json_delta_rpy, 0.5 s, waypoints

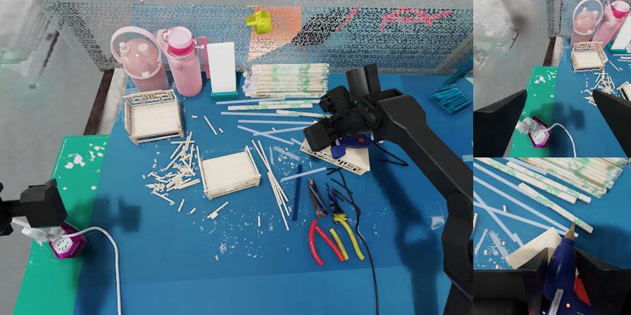R 526 -238 63, 37 17 -91, 42 -91 0, 28. L 350 368 258, 73 2 -69, 3 -100 0, 86. Camera 200 19 720, 37 -2 -93, -6 -100 0

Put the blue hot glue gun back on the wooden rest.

{"right": {"position": {"x": -0.3, "y": -0.2, "z": -1.0}, "rotation": {"roll": 0.6, "pitch": -0.1, "yaw": 0.0}, "grip": 0.66}, "left": {"position": {"x": 12.7, "y": -19.0, "z": -9.1}, "rotation": {"roll": -0.4, "pitch": 0.0, "yaw": -0.1}}}
